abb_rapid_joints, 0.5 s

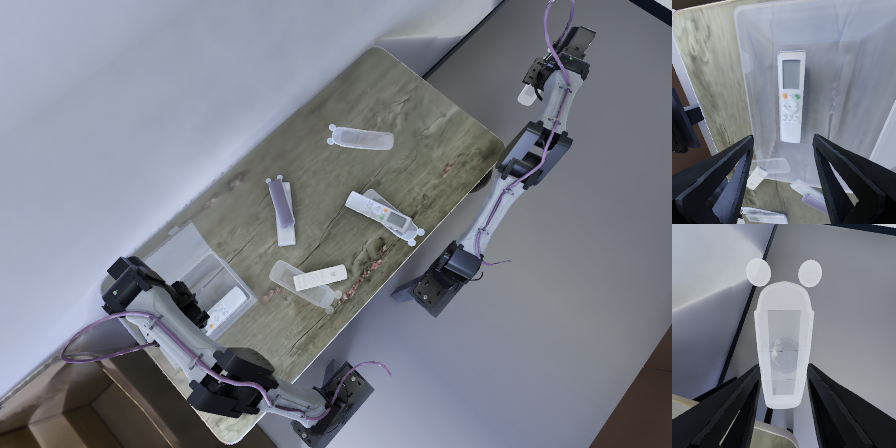R joints -74 147 141 -47 1 1, 174 -843 135, 15 -59 -79, -97 -25 0, 45. L joints 7 127 119 -92 -6 -82, 384 294 148, -18 9 -98, 98 -3 -18, 61. Camera 137 68 990, 18 -19 -96, -72 -69 0
T_ROB_R: MoveAbsJ [-74.0,146.6,141.1,-47.0,1.0,1.4], vmax, fine, tool0;
T_ROB_R: g_MoveTo 44.8;
T_ROB_L: MoveAbsJ [6.6,126.7,119.5,-92.4,-6.4,-81.8], vmax, fine, tool0;
T_ROB_L: g_MoveTo 61.0;

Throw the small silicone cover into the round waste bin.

T_ROB_R: MoveAbsJ [-74.2,148.3,140.4,-43.9,0.1,0.2], vmax, fine, tool0;
T_ROB_R: g_MoveTo 41.2;
T_ROB_L: g_MoveTo 59.8;
